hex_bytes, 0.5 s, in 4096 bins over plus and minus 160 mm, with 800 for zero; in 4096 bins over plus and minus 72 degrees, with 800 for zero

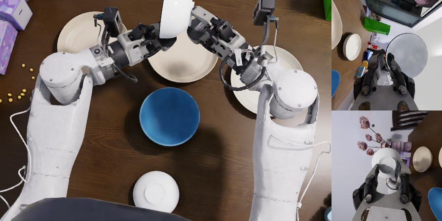R 61 739 386, -71 0 70, 0 100 0, 46. L 7 789 385, 87 4 50, -10 -96 26, 5. Camera 1025, 0 97 25, 100 0 0

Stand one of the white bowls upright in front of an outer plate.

8037F28008008008006FE8027DA7FE807803800FFF
